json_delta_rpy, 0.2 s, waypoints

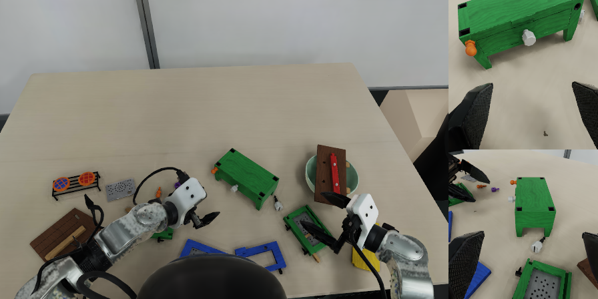R 301 -205 122, 65 73 -23, 75 -67 -1, 82. L 353 17 67, 53 -70 -48, -84 -53 -14, 67. Camera 19 2 671, 63 -3 -78, -2 -100 2

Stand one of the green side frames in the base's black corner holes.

{"right": {"position": {"x": 0.0, "y": -0.2, "z": -0.1}}, "left": {"position": {"x": -8.4, "y": 19.9, "z": -2.2}, "rotation": {"roll": 8.4, "pitch": 5.3, "yaw": -5.0}, "grip": 1.00}}
